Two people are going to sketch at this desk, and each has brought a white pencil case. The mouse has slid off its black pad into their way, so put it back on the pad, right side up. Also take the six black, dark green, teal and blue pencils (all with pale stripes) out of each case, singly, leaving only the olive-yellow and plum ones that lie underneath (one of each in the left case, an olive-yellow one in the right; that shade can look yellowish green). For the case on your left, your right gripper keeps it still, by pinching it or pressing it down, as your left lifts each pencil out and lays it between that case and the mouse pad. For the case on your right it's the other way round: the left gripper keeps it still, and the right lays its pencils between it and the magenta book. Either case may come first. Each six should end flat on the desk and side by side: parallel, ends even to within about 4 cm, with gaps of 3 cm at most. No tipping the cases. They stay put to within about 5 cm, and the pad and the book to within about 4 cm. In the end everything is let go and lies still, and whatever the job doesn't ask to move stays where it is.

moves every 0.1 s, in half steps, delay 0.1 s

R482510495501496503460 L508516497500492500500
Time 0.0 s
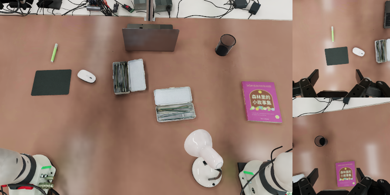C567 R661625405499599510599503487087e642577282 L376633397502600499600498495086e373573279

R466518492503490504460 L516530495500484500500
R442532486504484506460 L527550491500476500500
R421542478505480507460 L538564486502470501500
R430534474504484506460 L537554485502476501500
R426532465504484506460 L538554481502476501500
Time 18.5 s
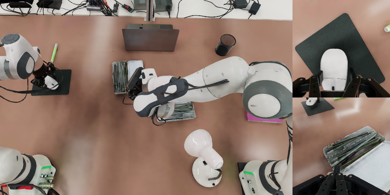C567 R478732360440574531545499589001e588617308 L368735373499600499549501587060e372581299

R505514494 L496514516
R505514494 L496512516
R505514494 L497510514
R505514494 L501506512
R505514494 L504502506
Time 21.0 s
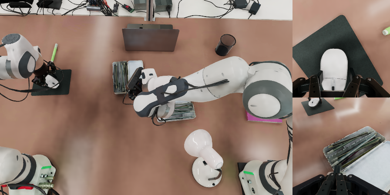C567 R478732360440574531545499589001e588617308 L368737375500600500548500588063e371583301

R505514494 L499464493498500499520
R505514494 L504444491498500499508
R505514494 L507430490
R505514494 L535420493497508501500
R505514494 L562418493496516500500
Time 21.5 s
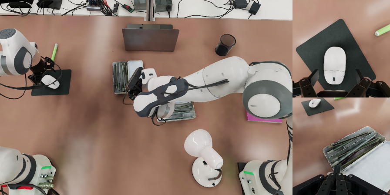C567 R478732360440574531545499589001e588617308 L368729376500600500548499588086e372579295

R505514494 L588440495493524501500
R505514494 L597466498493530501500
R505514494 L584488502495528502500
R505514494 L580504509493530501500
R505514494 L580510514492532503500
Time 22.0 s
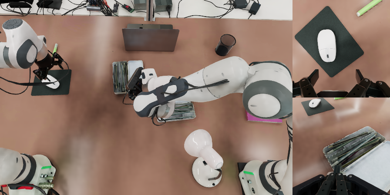C567 R478732360440574531545499589001e588617308 L384718375502600498560500580086e375575287

R505514494 L572510516492530503500
R505514494 L580514520490534502500
R505514494 L584518524491538500500
R505514494 L577524525491534500500
R505514494 L582526528489536499500
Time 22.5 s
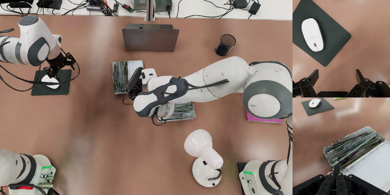C567 R478732360440574531545499589001e588617308 L398716374502600495573502568086e377576287

R505514494 L588528526489538499500
R505514494 L581526525489534499500
R505514494 L588526526489536499500
R505514494 L590526525489536499500
R505514494 L583526526491534500500
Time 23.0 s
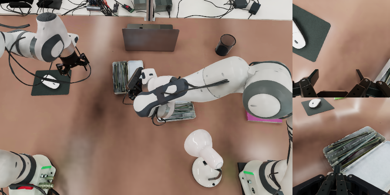C567 R478732360440574531545499589001e588617308 L415716375502600491587503548086e381578292

R505514494 L587526528492534498500
R505514494 L589528527492534498500
R505514494 L580528527492532498500
R505514494 L586528525491530500500
R505514494 L589528527491530500500
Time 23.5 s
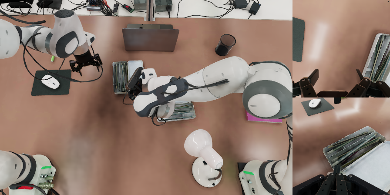C567 R478732360440574531545499589001e588617308 L431716376503599487595501530086e385581297

R505514494 L583528526493528501500
R505514494 L587530528493526501500
R505514494 L584532529495522502500
R505514494 L578534528495520502500
R505514494 L554534527496514503500
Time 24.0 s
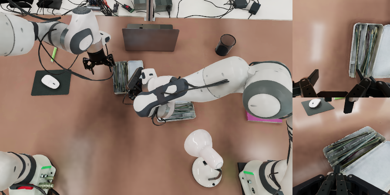C567 R478732360440574531545499589001e588617308 L445715377504599483599499516086e389585302

R505514494 L545536527497510505500
R505514494 L537538525497506505500
R505514494 L535536524499504506500
R505514494 L533536523499502506500
R505514494 L529538522499502506500
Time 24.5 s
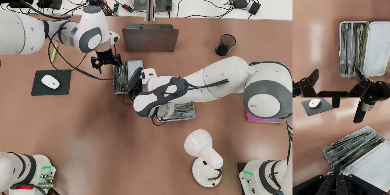C567 R478732360440574531545499589001e588617308 L455716378505598482599497511086e392589306

R505514494 L523538521498500508500
R505514494 L521540520498500508500
R505514494 L517538520500498509500
R505514494 L515542519500498509500
R505514494 L512544517500498509500
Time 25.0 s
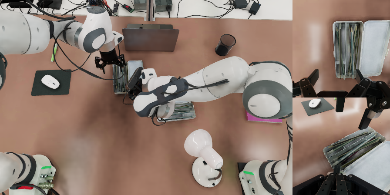C567 R478732360440574531545499589001e588617308 L459717378505598481600496509086e394591308

R505514494 L509542518500496509500
R505514494 L506538519500496509500
R505514494 L504536520500496509500
R505514494 L502532519503496508500
R505514494 L502532519502496510500
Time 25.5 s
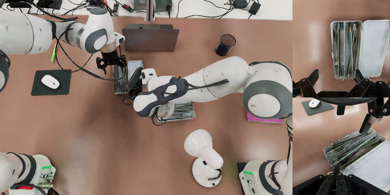C567 R478732360440574531545499589001e588617308 L460719378505598481600497509086e395592309

R505514494 L502532519502496510500
R505514494 L504530515501498507500
R505514494 L504524511
R505514494 L499516506
R505514494 L496504503
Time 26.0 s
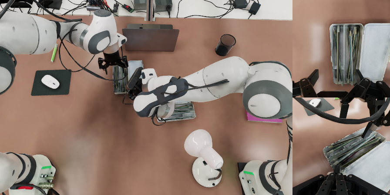C567 R478732360440574531545499589001e588617308 L461722380502598482600500510086e397595311

R505514494 L496496500
R505514494 L496490498
R505514494 L497490496
R505514494 L496492496
R505514494 L496494496
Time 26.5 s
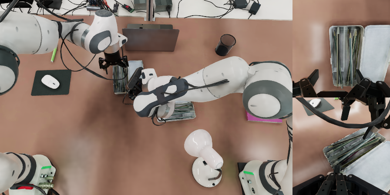C567 R478732360440574531545499589001e588617308 L461724381501598482600500510086e397596312

R505514494 L494494495
R505514494 L494494495
R505514494 L494494495
R505514494 L495496493
R505514494 L496498494
R505514494 L496500494
R505514494 L497502496
R505514494
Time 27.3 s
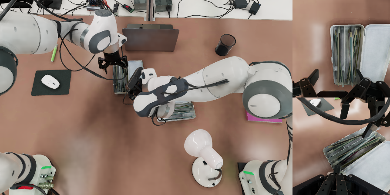C567 R478732360440574531545499589001e588617308 L460723381501598482600501510086e397596312

R505514494
R505514494
R505514494
R505514494
R504504497 L504506502501500498460
R500492500 L504512502501500498460
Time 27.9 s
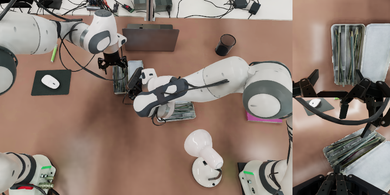C567 R478732360440574531545499589001e588617308 L460723381501598482600501510086e397595312

R496490500 L502516501501502498460
R492488498 L502520501501502498460
R495488497 L502520501500502500463
R497488496 L504520502500502500472
R500490496 L504526502500502500482
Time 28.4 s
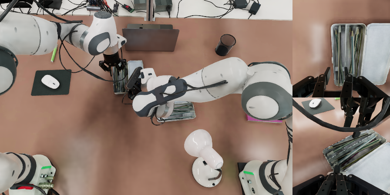C567 R477732361440574531544499590001e588617307 L460724380501598482600501510028e397595312

R502492496 L504534500
R502492496 L506532501
R502496496 L506536501
R502498496 L507536504
R502498496 L509532504
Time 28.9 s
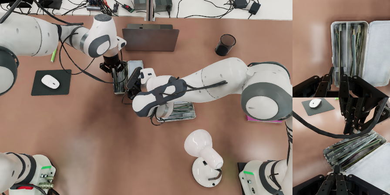C567 R477732361440574531544498590001e587617307 L460727379501598482600501510017e397596312

R503502495 L508534506
R504506496 L508534506
R505510494 L508532506
R509514491 L508532506
R509512491 L508528506
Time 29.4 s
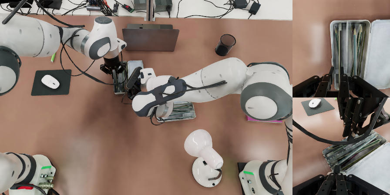C567 R477733361440574531544499590001e587618307 L460729379501598482600501509017e398597312

R510510489 L507524508
R510510489 L507522508
R510508489 L507520508
R510508489 L507518508
R510508489 L508518506
R510508489 L508518506
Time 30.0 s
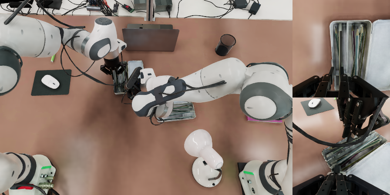C567 R477733361440574531545499589001e587618307 L459731379501598482600501509017e398597313

R510508489 L508514506
R510508489 L507506508
R510508489 L506502510
R510508489 L504502506
R510508489
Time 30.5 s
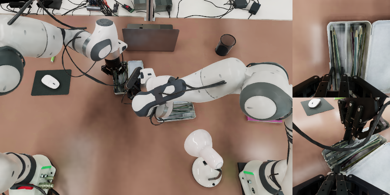C567 R477733361440574531545499589001e587618307 L460733379501598483600500509018e399599314

R510508489
R510508489 L497500496
R510508489 L498500495
R510508489 L498500495
R510508489 L498500495
R510508489 L500500496
R510508489 L499498497
R510508489
R510508489 L500488500504500500500
R510508489 L499478502508498502500
R510508489 L500460504515496501500
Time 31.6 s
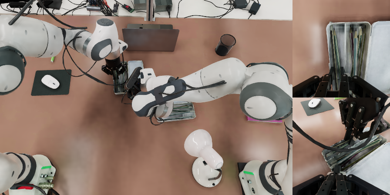C567 R477733361440574531545499589001e587618307 L461733380501598483600501509018e399599314

R510508489 L501442507523494503500
R510508489 L498430504528494503500
R510508489 L493426496528492503500
R510508489 L488434487524494501500
R510508489 L485444486520494501500
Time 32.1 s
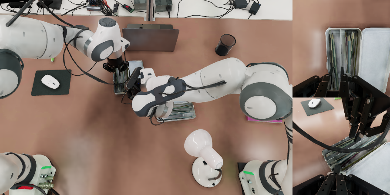C567 R477733361440574531545499589001e587618307 L463727382500600493599501511018e400596311

R510508489 L481460488515496501500
R510508489 L480472490512496499500
R510508489 L483478494507498499500
R510508489 L483482494505498498500
R510508489 L485482495505498498500
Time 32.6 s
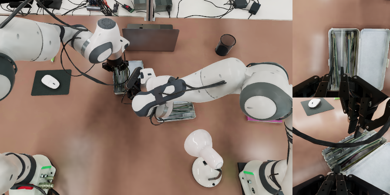C567 R477733361440574531545499589001e587618307 L463723381499600498599501512018e399592306

R510508489 L487480494505498498500
R510508489 L488482492
R510508489 L488484492
R510508489 L492490494
R510508489 L497496496
